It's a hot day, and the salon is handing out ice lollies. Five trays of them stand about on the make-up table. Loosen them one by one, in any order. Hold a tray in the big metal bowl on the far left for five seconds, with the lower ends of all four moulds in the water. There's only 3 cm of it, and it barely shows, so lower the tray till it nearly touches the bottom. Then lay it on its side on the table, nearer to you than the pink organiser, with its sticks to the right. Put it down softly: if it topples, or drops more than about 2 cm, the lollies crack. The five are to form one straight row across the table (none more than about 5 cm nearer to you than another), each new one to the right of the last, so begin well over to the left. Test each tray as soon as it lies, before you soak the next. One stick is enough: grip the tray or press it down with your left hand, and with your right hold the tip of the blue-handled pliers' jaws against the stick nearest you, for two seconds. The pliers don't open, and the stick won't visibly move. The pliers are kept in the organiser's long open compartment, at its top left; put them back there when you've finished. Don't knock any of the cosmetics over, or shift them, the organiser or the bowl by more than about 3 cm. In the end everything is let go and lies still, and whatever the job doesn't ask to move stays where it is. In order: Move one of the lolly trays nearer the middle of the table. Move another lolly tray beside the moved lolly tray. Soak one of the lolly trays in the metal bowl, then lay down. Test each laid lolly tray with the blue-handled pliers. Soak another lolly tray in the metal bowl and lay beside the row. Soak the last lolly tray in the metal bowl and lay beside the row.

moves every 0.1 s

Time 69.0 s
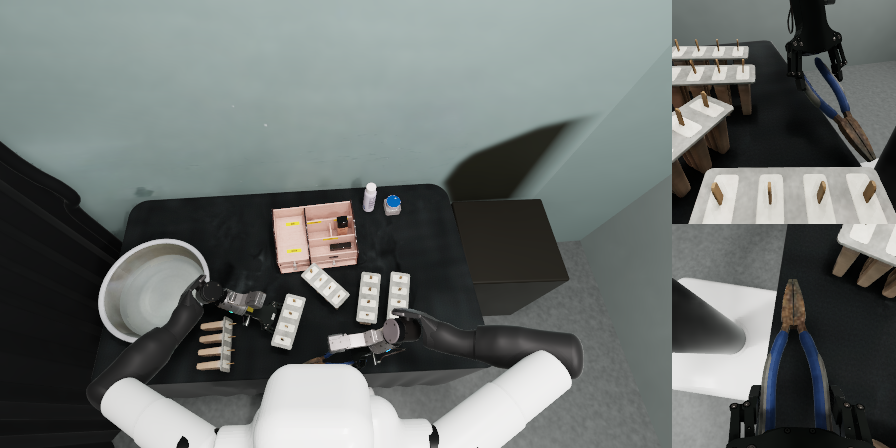C562 R504784287449585491484501599065e607692272 L459789314581555480477499403062e376717262

L471461514502486499490
L458462516501483500490
L458463514501482500490
L457464515501481501490
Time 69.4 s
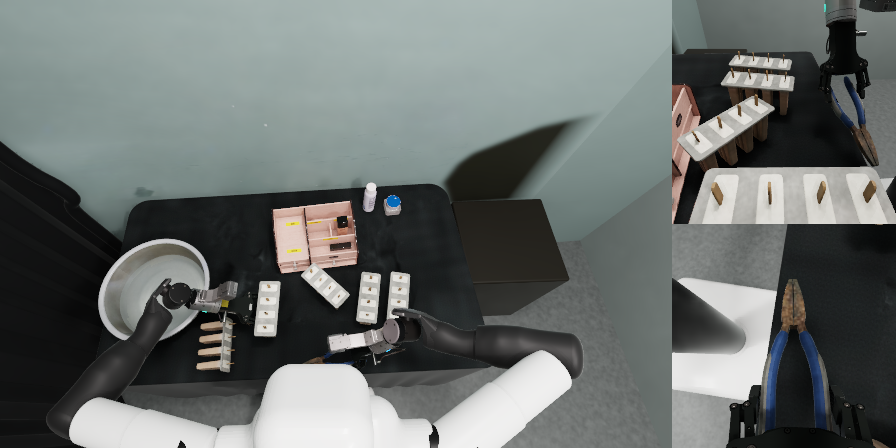C562 R504784287449585491484501599065e607692272 L443775321583555501502499400062e368706250

L457465514501481501490
L461472513501484500490
L466479511501487500490
L469483511500488500490
